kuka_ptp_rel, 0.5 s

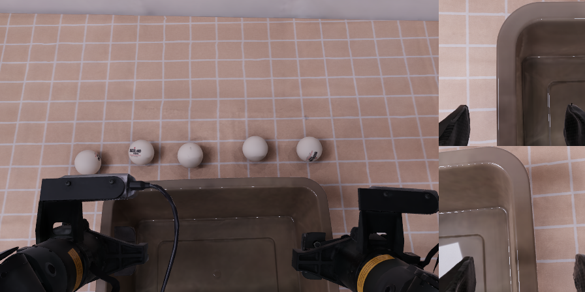R joints 47 70 -33 -24 36 63, 217 -150 112, 44 14 -89, 2 -99 -15, 61. L joints -46 72 -38 18 41 -62, 211 140 118, 39 -10 -92, 3 -99 12, 62. Camera 91 -8 709, 40 1 -92, 3 -100 0

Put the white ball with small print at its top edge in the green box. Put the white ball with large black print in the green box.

R: PTP_REL {A1 -10.19, A2 14.40, A3 -16.27, A4 8.71, A5 4.57, A6 -17.51}
R: GRIP(62.4)
L: PTP_REL {A1 10.68, A2 15.00, A3 -17.07, A4 -8.88, A5 5.65, A6 19.84}
L: GRIP(61.9)
